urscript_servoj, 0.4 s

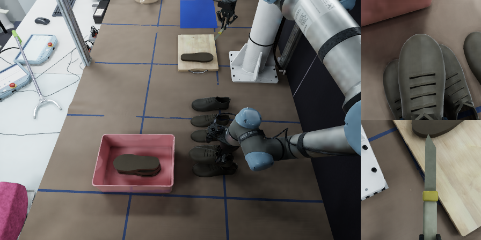R joints 0 -100 130 -61 82 27, 159 -250 98, 12 23 -97, 89 -46 -1, 17. L joints -25 -50 -109 -160 -97 -57, 239 649 89, 19 -4 -98, -28 -96 -2, 47. Camera 382 1123 1031, 2 -57 -82, -100 -3 -1
servoj([-0.0043, -1.7512, 2.2610, -1.0731, 1.4333, 0.4727]) # right
rq_move(205) # right
servoj([-0.4359, -0.8792, -1.8982, -2.7908, -1.6894, -0.9978]) # left
rq_move(119) # left

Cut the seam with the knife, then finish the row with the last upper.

rq_move(254) # right
servoj([-0.3567, -0.7550, -1.7549, -3.0351, -1.5602, -1.3510]) # left
rq_move(234) # left
